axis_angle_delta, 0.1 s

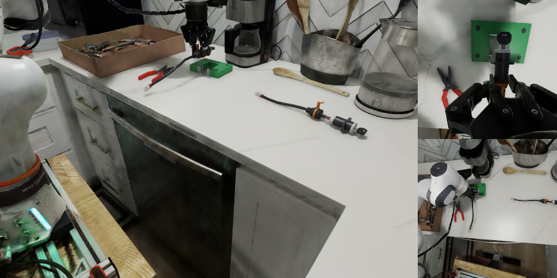R 648 138 90, 2 -1 -100, 19 -98 1, 32. Camera 37 -607 392, 54 61 -58, 75 -67 -2

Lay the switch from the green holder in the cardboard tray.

position: -2.3 3.3 4.3; rotation: 0.08 0.15 0.99 12.0; gripper: 0.0
